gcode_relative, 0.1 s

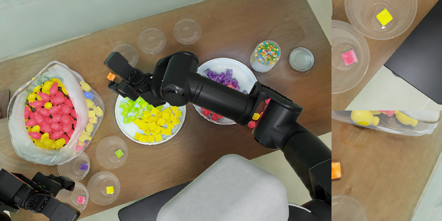R 559 50 59, 58 29 -76, 49 -87 4, 31. L 263 308 139, -14 -10 -98, -57 82 0, 43. Camera 165 47 1105, 21 -9 -97, -41 -91 0

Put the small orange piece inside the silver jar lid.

T1 G91 G1 X2.9 Y1.6 Z-4.5 A0.0 B0.0 C0.0 S31.4
T2 G91 G1 X0.0 Y0.0 Z0.0 A0.0 B0.0 C0.0 S44.9
